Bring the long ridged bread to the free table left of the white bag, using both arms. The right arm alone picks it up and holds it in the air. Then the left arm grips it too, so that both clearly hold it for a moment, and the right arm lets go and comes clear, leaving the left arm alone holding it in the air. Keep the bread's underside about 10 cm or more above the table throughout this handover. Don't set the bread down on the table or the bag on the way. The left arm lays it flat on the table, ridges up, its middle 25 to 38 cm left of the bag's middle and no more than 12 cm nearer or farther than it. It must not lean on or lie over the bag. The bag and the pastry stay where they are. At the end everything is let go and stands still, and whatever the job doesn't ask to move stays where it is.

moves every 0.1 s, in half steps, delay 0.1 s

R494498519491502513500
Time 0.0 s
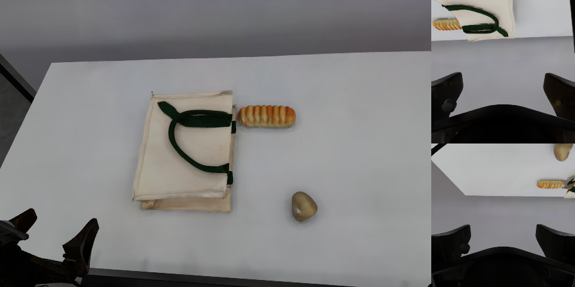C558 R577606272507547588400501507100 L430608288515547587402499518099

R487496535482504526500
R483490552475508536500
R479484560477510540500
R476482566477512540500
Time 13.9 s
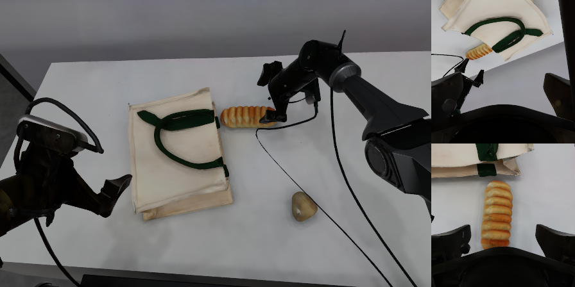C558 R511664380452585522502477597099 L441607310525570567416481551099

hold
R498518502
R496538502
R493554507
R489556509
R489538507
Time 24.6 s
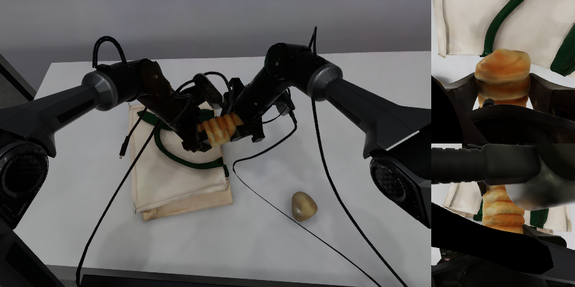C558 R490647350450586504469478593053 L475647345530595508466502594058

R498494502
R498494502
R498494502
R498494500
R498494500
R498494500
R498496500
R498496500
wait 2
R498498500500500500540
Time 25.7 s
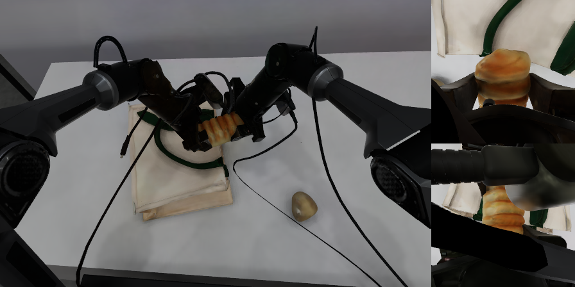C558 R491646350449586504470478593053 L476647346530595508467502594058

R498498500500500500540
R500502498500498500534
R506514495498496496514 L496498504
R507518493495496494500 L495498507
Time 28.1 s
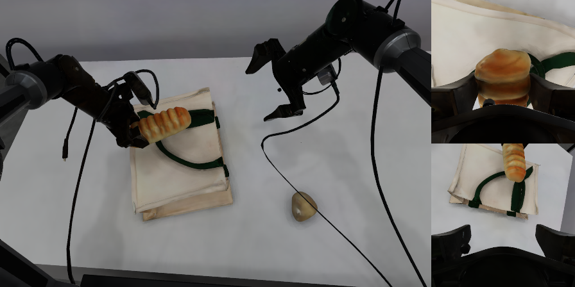C558 R507625354441580513473465589099 L438645349527596509461502592058

L422496507500496500500
L422502507500496500500
L422506507498496498500
L422510505498496500500
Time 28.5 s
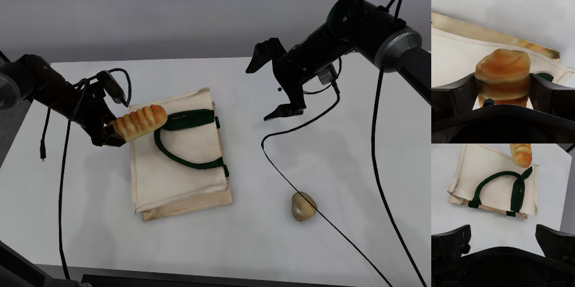C558 R507625354441580514473465589099 L422644351527596511457502590058

L422510505
L422514505498496500500
L420516503
L420520503498496500500
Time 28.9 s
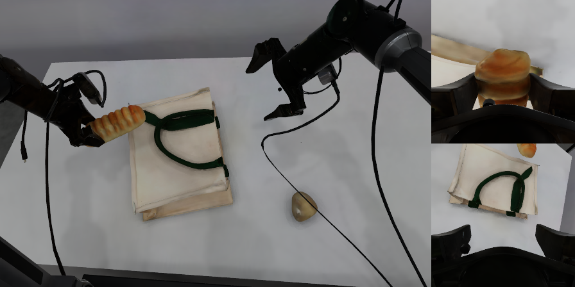C558 R507625354441580514473465589099 L410646352526596512454502589058

L422524503
L424528505498496500500
L426532505
L428540502498496500500
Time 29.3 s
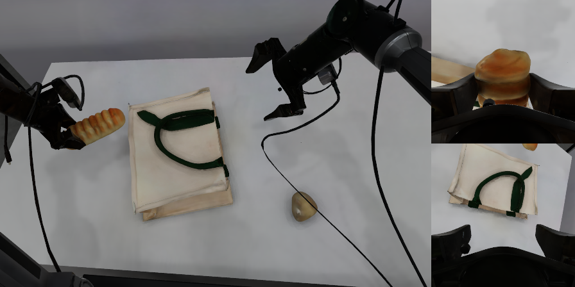C558 R507625354441580514473465589099 L396649353525596512451502587058

L430544502
L436552502498496500500
L440558505
L446566505500496502500
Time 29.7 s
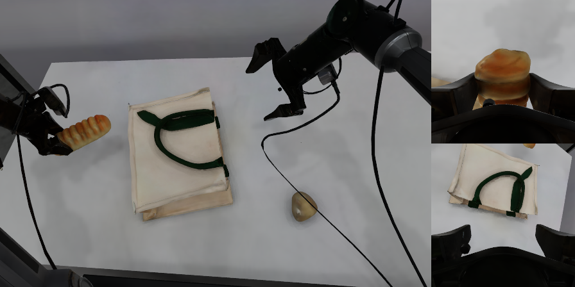C558 R507625354441580514473465589099 L385657353525596512449503586058

L452572506500496502500
L464572505
L474566506
L482554506
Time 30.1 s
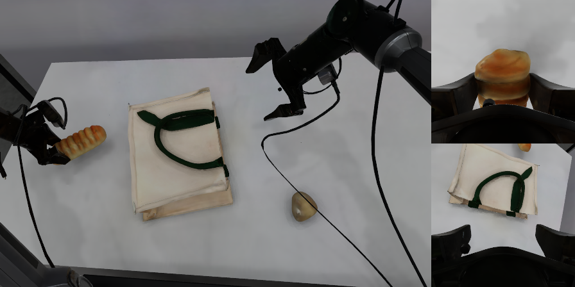C558 R507625354441580514473465589099 L377670353524596511447504584058

L489534507
L493528507
L497526506
L499526506
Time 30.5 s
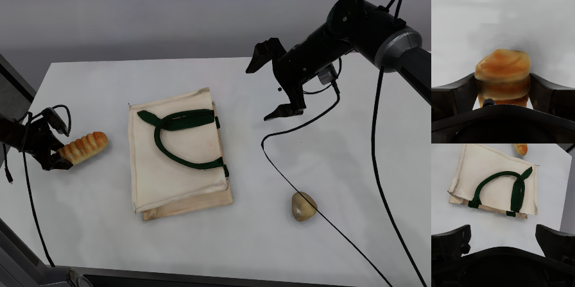C558 R507625354441580514473465589099 L376674353524597511447503585058

L501524506
L500522504
L500522504
L500522504
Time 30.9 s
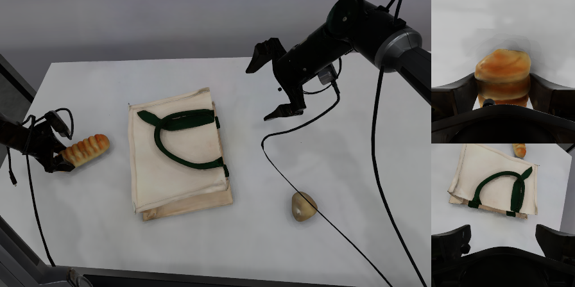C558 R507625354441580514473465589099 L375678354523597511448503585058

L500522504
L502514504
L502508504
L502504504
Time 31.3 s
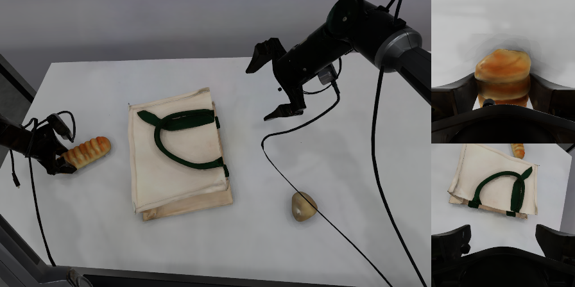C558 R507625354441580513473465589099 L375680354524597511448503585058

L502504504
L502504504
L502504502
L502504502
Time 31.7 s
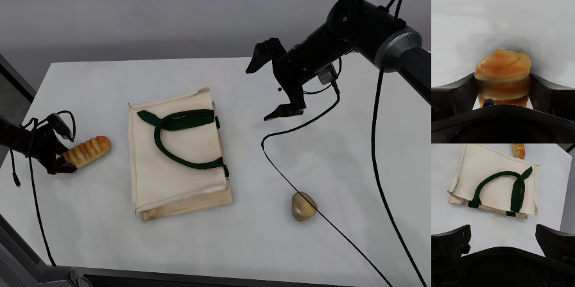C558 R507625354441580513473465589099 L375681354524596512447502585058

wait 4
L500504498
L500508498
L500512500
L502514498
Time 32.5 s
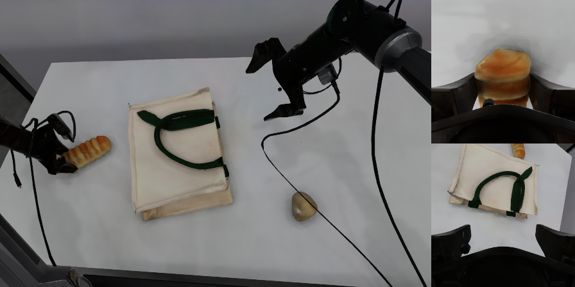C558 R507625354441580513473465589099 L375681354524596512447502585058

L502516498
L502520496
L502522496
L500500500
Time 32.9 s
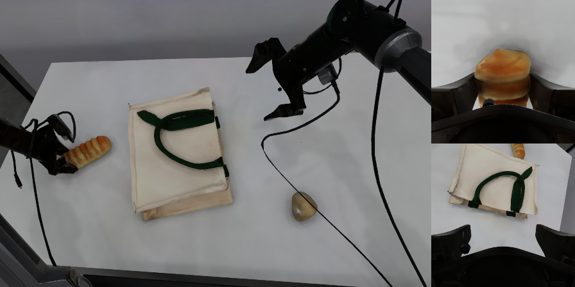C558 R507625354441580513473465589099 L375682354525596513447502585058

L500500500500500500500
hold
hold
L500502500500500500540
L500502500500500500540
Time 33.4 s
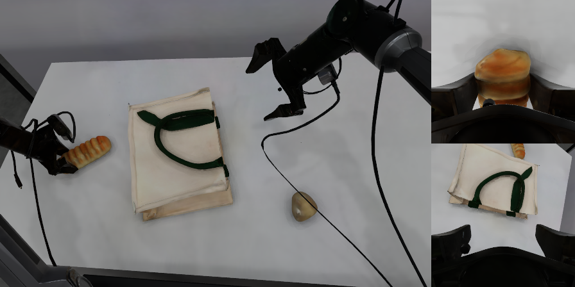C558 R507625354441580513473465589099 L375682354525596513447502585064

L500502500500500500528
L502498498500500500508
hold
hold
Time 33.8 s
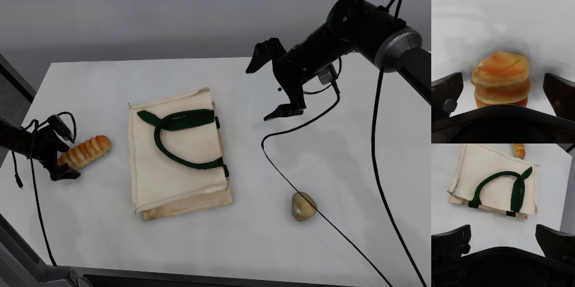C558 R507625354441580513473465589099 L375682354524596513447502585099

hold
hold
L496468500
L492436499
L490402495504500502500
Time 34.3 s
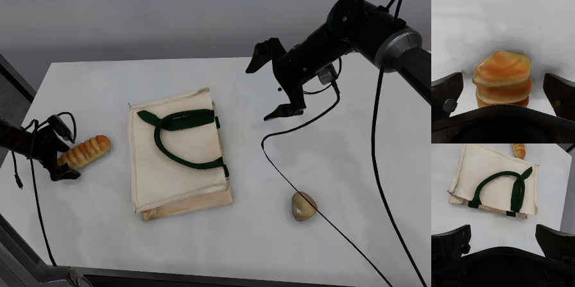C558 R507625354441580513473465589099 L375681354524596513447502585099

L485384493509500505500
L483386491511500507500
L485398487511500507500
L493438487
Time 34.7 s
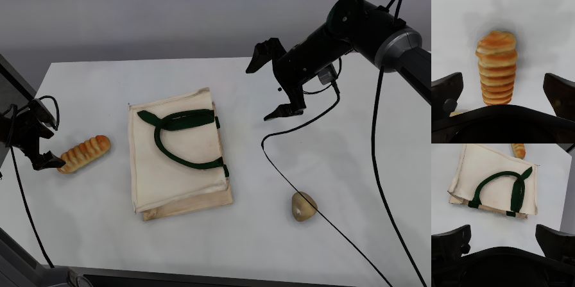C558 R507625354441580513473465589099 L373663355521596520447494585099

L499472488
L501492492
L501498492
L501498492
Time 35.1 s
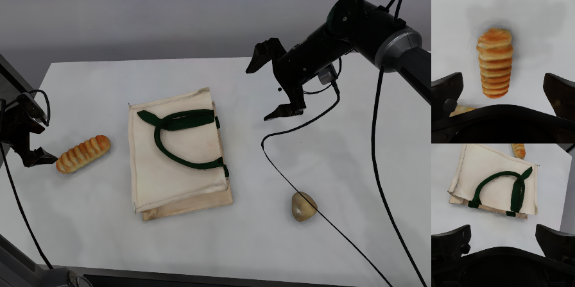C558 R507625354441580513473465589099 L372658354520596522447492584099

L501496494
L502496496
L500498496
hold
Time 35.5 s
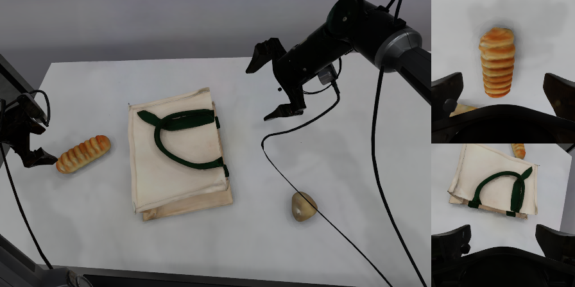C558 R507625354441580513473465589099 L372658354521596521447493585099

hold
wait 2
L525500506500508502500
L551500513500514502500
L570502520502520502500
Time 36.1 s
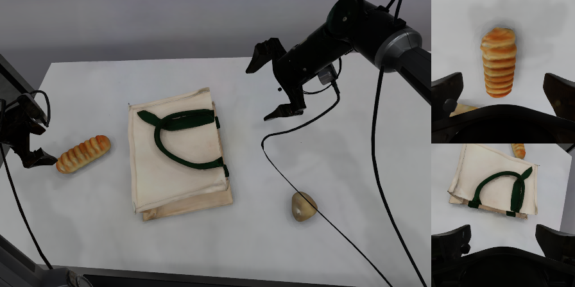C558 R507625354441580513473465589099 L374657353521596520448494585099

L579502525504524504500
L577506527505524506500
L575506527507522505500
L573508528507522505500
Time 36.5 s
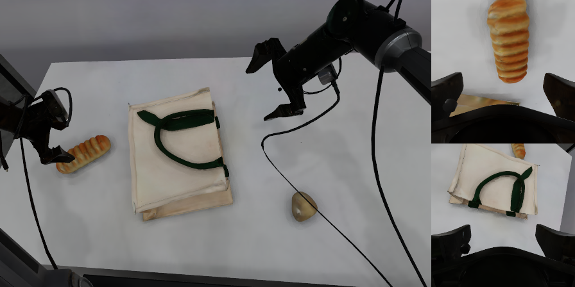C558 R507625354441580513473465589099 L387658355523596517460494591099

L573510528505524506500
L573516528505524506500
L573520526505522506500
L570532524504522504500
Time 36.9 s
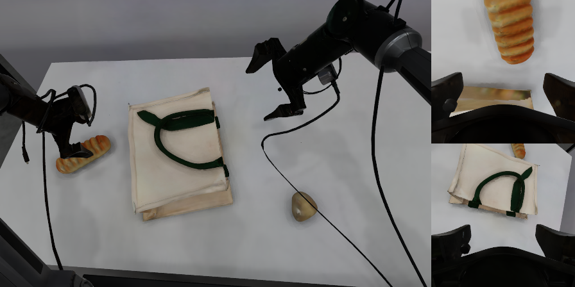C558 R507625354441580513473465589099 L399659359523596515472491596099

L566540522504522504500
L558556519502516504500
L552568515502508502500
L545564514
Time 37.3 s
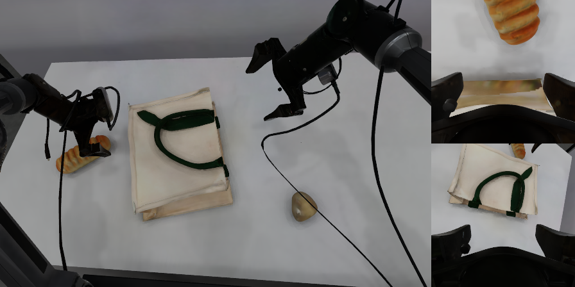C558 R507625354441580513473465589099 L410666361522597514484489598099

L543556514
L543538514
L543526512
L542518518500504498500
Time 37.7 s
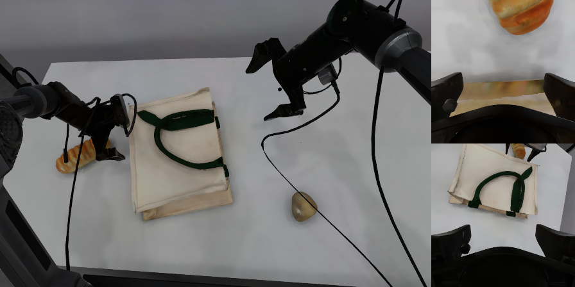C558 R507625354441580513473465589099 L415672363522597514486488598099

L539514527500510498500
L537510535500516498500
L537506535500518498500
L528506524498514498500
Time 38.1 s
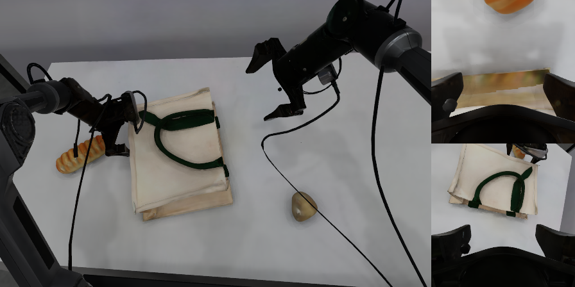C558 R507625354441580513473465589099 L421673367523596514491488599099

L526508518498514500500
L524510516498514500500
L526510516500514500500
L523510512500512500500
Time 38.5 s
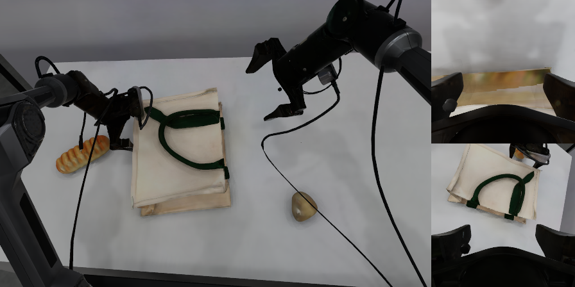C558 R507625354441580513473465589099 L424673370524596512497488599099

L521508512498512500500
L519508512498512500500
L521508512498512500500
L521508512500512500500
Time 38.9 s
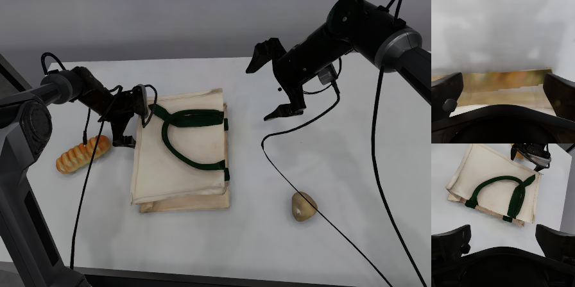C558 R507625354441580513473465589099 L426673372524596511503488599099

L517508509500508500500
L512508505
L508510503
L508510501
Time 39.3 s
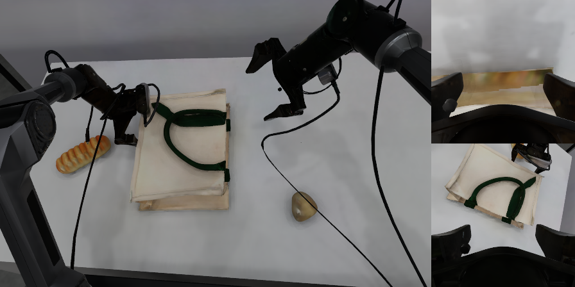C558 R507625354441580513473465589099 L427673373525596511506488599099

L508508501
L506506501
L504504502
hold
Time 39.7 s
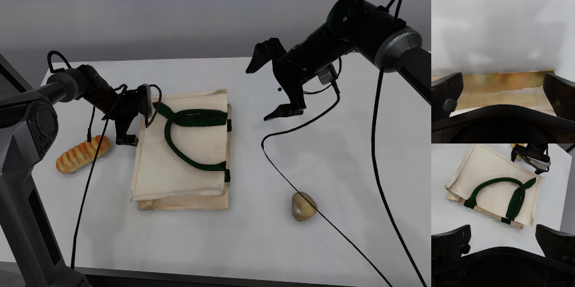C558 R507625354441580513473465589099 L428674373525596510507488599099

hold
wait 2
L484496501
L468494503
L450476502508494499500
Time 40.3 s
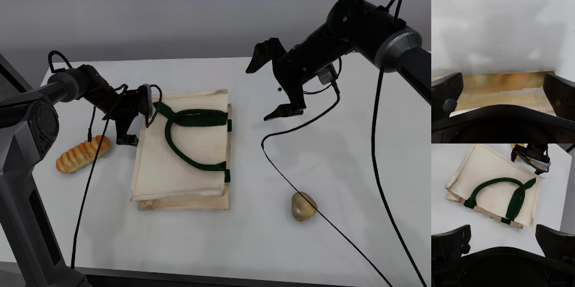C558 R507625354441580513473465589099 L428674373525596510508488599099

L436458502516486501500
L436428502524480500500
L440404507532474499500
L449386509534472497500
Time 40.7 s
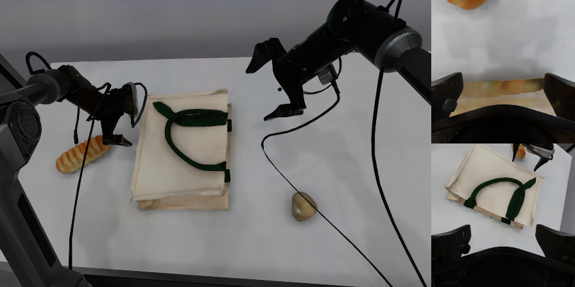C558 R507625354441580513473465589099 L420667372524596517502482598099

L456380506536472497500
L472416502524480498500
L484454503514488499500
L492484501506494499500
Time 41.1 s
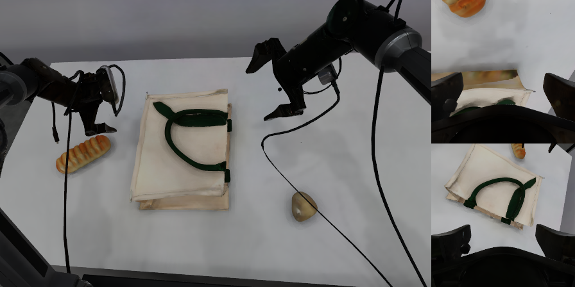C558 R507625354441580513473465589099 L414651373522591534491467594099

L492494501504496500500
L492494501504496500500
L492492503504494500500
L494492503
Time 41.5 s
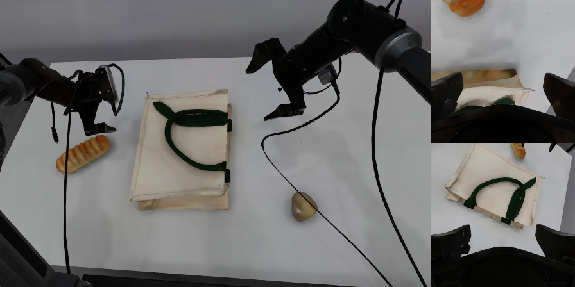C558 R507625354441580513473465589099 L414651373522591535491467594099

L494494503
L496498500
hold
hold
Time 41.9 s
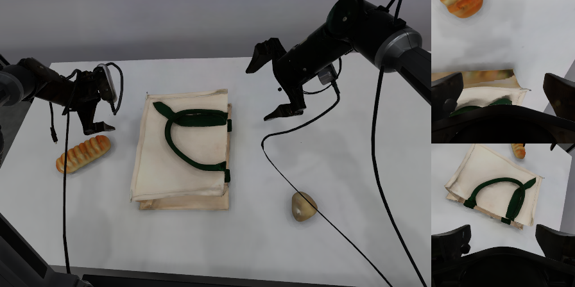C558 R507625354441580513473465589099 L413650373522591536490465593099

hold
hold
hold
hold
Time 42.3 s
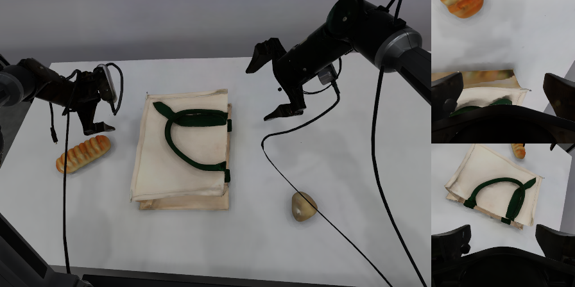C558 R507625354441580513473465589099 L413650373522591536490465593099

hold
hold
hold
hold
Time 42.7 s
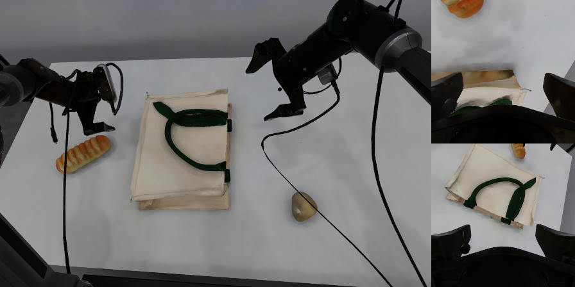C558 R507625354441580513473465589099 L413650373522591536489465593099

hold
hold
hold
hold
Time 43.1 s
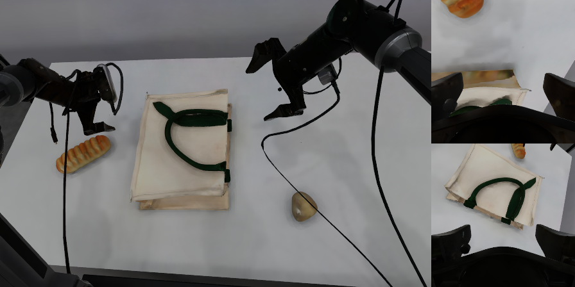C558 R507625354441580513473465589099 L413650373522591536489465593099

done
